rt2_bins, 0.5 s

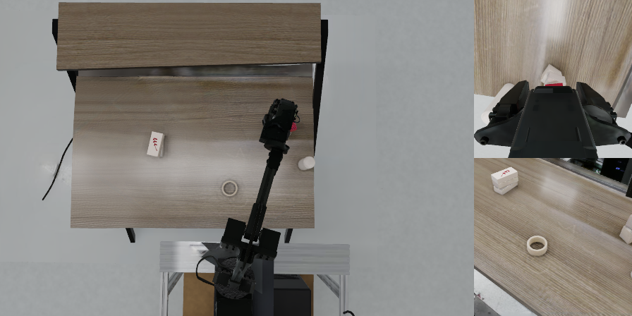R 368 -100 129, -2 0 -100, 99 17 -2, 55. Camera 214 -6 1150, 7 0 -100, 1 -100 0

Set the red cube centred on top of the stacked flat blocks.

0 131 105 110 128 126 127 0
